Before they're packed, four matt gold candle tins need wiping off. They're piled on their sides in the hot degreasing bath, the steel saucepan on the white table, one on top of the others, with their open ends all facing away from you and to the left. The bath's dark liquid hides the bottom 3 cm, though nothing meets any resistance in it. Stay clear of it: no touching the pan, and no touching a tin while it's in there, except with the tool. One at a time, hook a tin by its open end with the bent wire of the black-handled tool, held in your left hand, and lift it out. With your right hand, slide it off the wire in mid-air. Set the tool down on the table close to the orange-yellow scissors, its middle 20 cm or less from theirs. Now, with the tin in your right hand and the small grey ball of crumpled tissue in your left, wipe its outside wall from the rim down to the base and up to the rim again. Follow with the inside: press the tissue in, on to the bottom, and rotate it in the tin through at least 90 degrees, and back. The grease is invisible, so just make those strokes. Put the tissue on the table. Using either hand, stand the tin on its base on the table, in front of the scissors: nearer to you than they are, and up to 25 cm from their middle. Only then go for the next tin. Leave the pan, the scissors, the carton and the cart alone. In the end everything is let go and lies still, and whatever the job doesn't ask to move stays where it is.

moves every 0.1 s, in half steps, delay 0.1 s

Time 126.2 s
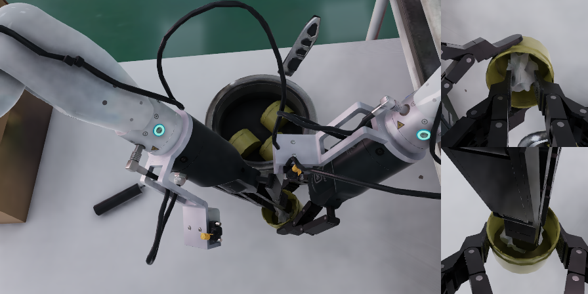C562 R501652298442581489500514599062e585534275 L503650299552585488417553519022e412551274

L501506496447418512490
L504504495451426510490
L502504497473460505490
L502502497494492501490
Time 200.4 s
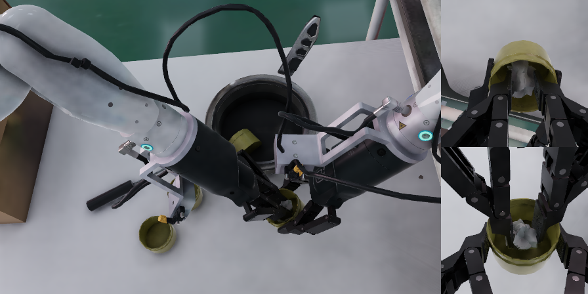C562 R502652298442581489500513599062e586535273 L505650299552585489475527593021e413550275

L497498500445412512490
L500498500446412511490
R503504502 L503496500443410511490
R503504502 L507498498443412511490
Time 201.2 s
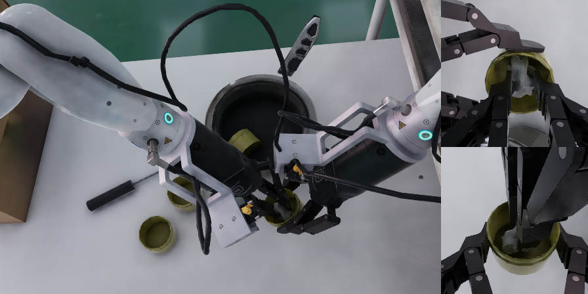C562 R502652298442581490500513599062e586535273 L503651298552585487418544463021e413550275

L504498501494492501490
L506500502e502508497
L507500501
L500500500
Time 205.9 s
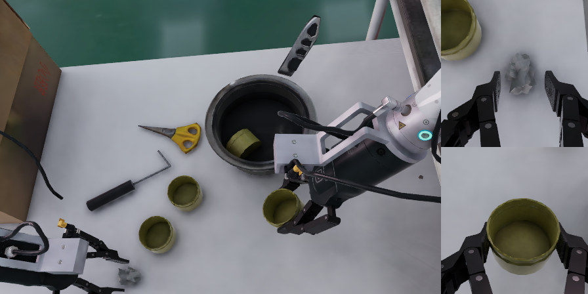C562 R501652299442581490500512599062e587537272 L430669276555583496495499400047e381546241

R444512497506520528490 L474464543497486510500
R422512500510530539490 L464484568495478516500
R412518495513540538490 L457498601496470522500
R406518497513544535490 L451504617493462528500
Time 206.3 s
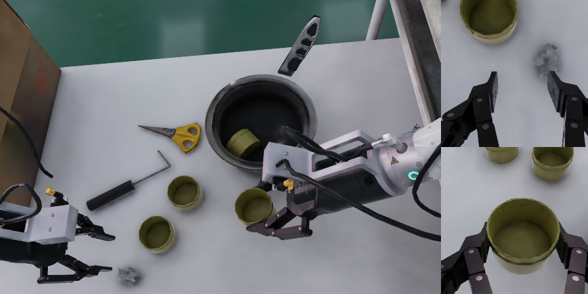C562 R487652300425566506513505599062e592550261 L425663287548588501510496401050e380540243

R402518495513548528490 L458508622498462529500
R402522495513554523490 L460510616499466527500
R420522483506544518490 L470514578500476520500
R440528476500536513490 L482512552500486516500
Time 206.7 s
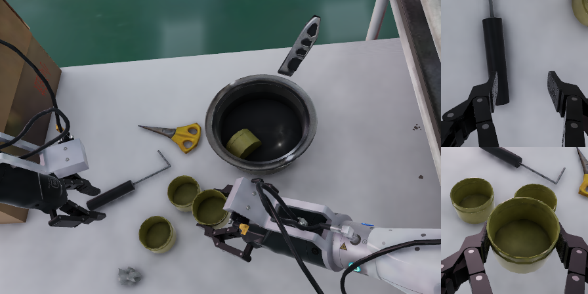C562 R471654303421550537541497591062e590573237 L416664308531595508536496407050e383539253

R464538487498522503490 L488510516498494509500
R473546486492510497490 L501502508
R488540503497502495490 L497502498
R491536505
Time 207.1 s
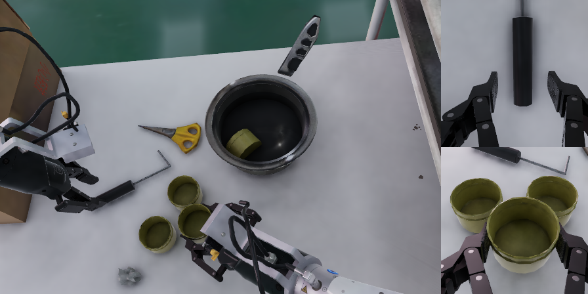C562 R463663300428548549556499583062e576585219 L414665315525596511543499410050e386539257

R492530504
R487526495
R488512493
R491500495
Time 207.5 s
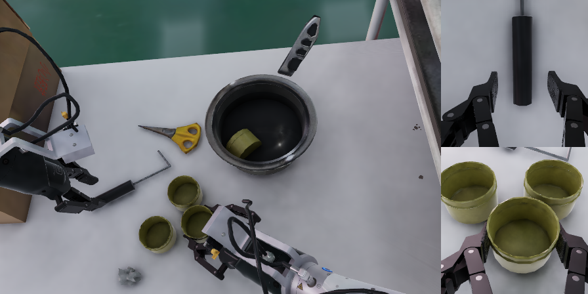C562 R462669301428549549556499583062e570587218 L414666315524596510543499410050e386539257

R494498495
R495500496
R497500498
R498500496
R498500496
hold
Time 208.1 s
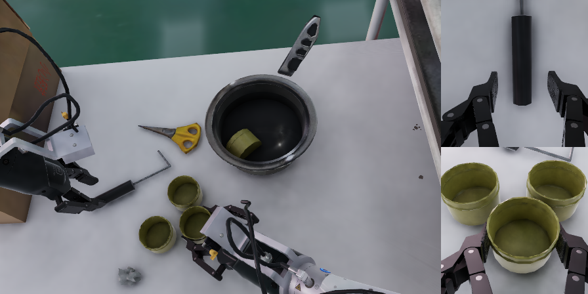C562 R462669301428549549556499583062e570587218 L414666315524596510543499410050e386539257

hold
hold
R498502499498500499514 L503512500500500500494
R498504499498500499513 L503522500500500500494
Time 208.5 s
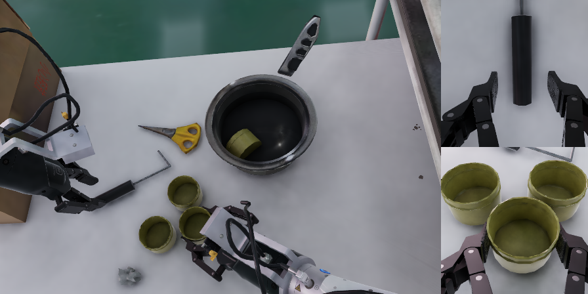C562 R461669300428549549556500583063e570587217 L414666315524596510543499410049e386540257

R503502505501502498510 L502532497500498500489
R505502507 L503534500500498500489
R501486498500500503500 L504528501501498498489
R502470497 L506520502501498498489
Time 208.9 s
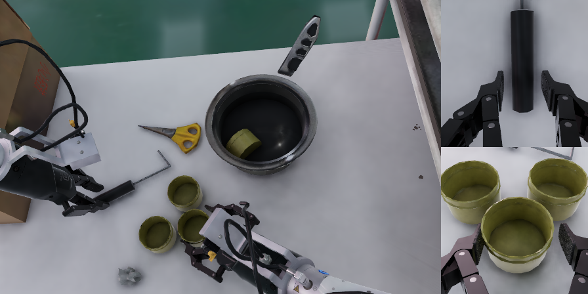C562 R461668300428549549556499583073e570587217 L414672314524597510543499410036e388543258

R509452495502500504500 L503510500500500500489
R517438501503500505500 L504502501498500499489
R525422520503494505500 L500500500500500500489
R533414539503486505500 L502500501501498498489
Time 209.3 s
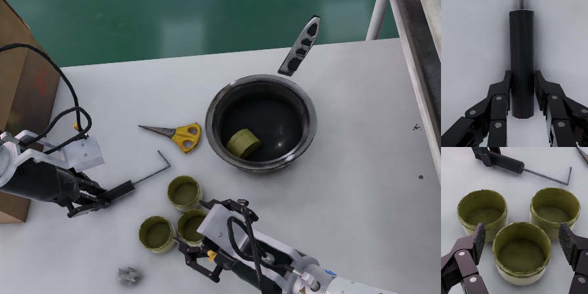C562 R461657299425545548554500584073e578584219 L414674314524597510543499410023e389544258

R565410556505486504500 L500484503501500498489
R585414551503486505500 L497468500500498500494
R604426539502490504500 L504454524509510502494
R617436533502496504500 L506454538515522507494
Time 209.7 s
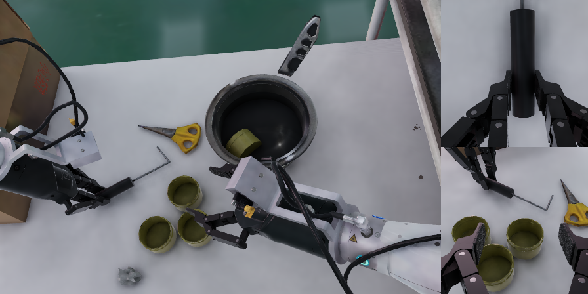C562 R472638307418539541545501589073e595572232 L415670315524596511542500409022e388542258

R624444523500502503500 L511452570530536513504
R626450517500504503500 L519448596542550518500
R627452513500506503500 L524444605548556520500
R627454513500508503500 L526444607548558523500
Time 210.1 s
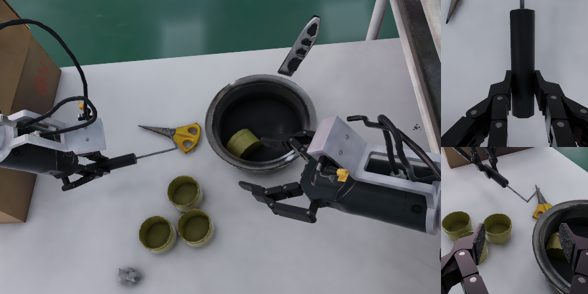C562 R495625312416536542545501589073e608560228 L418660330520594527513524404022e384538255

R625458506500508500500 L528444601550558524500
R626456507500508500500 L532442596550556524500
R626456507500510500500e532456462 L535438588550556527500
R626454507500510500500e530456462 L540434585550556527500
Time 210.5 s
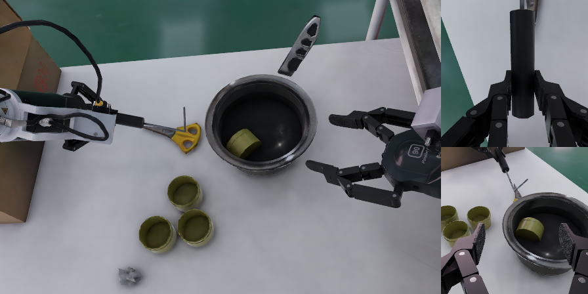C562 R520615314418534546549500587073e616551222 L423648352520584551467555423022e382537252

R615460499500510497500 L547430573549554528500
R610460502500510497500 L548426565549552528500
R580472502498508499500 L562420551548556530500
R553482504 L565414546548552530500
